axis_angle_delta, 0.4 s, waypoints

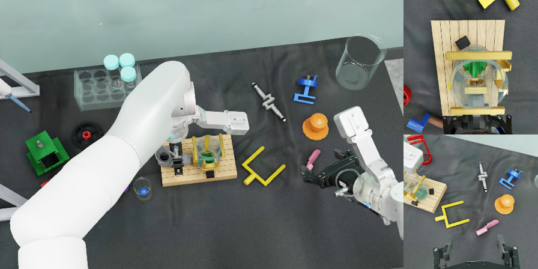R 443 -210 172, 65 26 -71, 37 -93 0, 69. L 534 76 62, 1 0 -100, -100 -2 -1, 24. Camera 86 69 1083, 44 -5 -90, -11 -99 0

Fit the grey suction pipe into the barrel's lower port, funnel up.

right position: 0.0 0.0 0.0; rotation: -0.88 -0.40 -0.25 0.1; gripper: 7.0
left position: 0.1 -0.8 -0.4; rotation: 0.01 0.18 -0.98 0.2; gripper: 0.0
